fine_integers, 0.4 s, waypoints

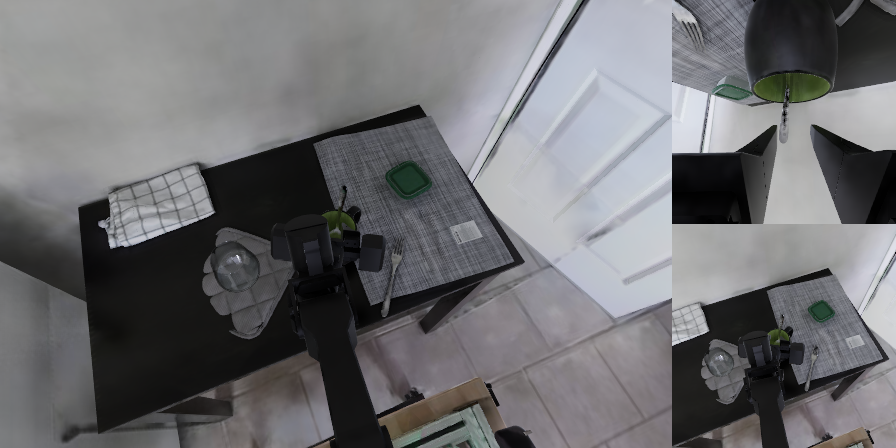R 448 -99 158, 75 -38 -54, 45 89 0, 31. Camera 150 0 768, 44 -15 -89, -33 -94 0
44772,-9856,15838,5027,21001,-2787,3051

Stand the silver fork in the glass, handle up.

44136,-10704,15723,9842,19399,-13,3057
